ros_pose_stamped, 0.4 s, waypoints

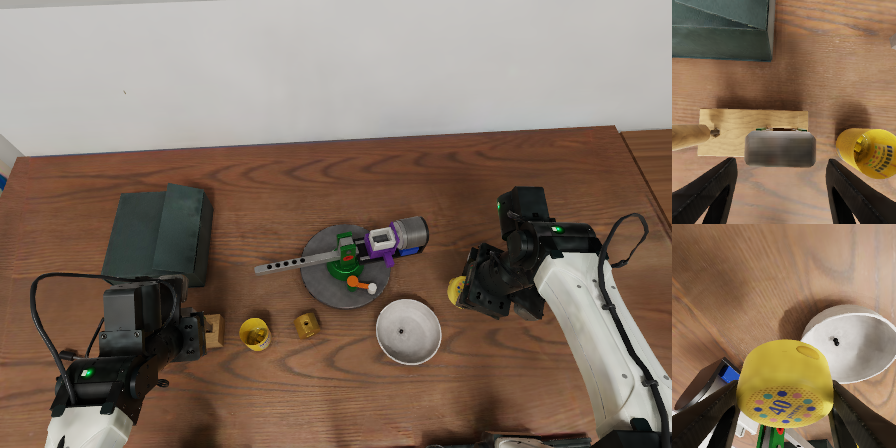R 270 -241 160, 13 19 -97, -91 41 -4, 53. L 245 249 143, 49 0 -87, 2 -100 1, 57. Camera 55 -3 819, 48 -3 -88, -6 -100 -1
right_pose: {position: {x: 0.2704, y: -0.2410, z: 0.1600}, orientation: {x: -0.542, y: 0.833, z: 0.043, w: 0.106}}
right_gripper: {position: 0.0531}
left_pose: {position: {x: 0.2449, y: 0.2491, z: 0.1425}, orientation: {x: 0.967, y: 0.009, z: 0.253, w: 0.001}}
left_gripper: {position: 0.0566}

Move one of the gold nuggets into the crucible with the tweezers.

right_pose: {position: {x: 0.2703, y: -0.2410, z: 0.1600}, orientation: {x: -0.542, y: 0.833, z: 0.044, w: 0.107}}
right_gripper: {position: 0.0431}
left_pose: {position: {x: 0.2625, y: 0.2517, z: 0.0945}, orientation: {x: 0.971, y: 0.005, z: 0.241, w: -0.003}}
left_gripper: {position: 0.0481}
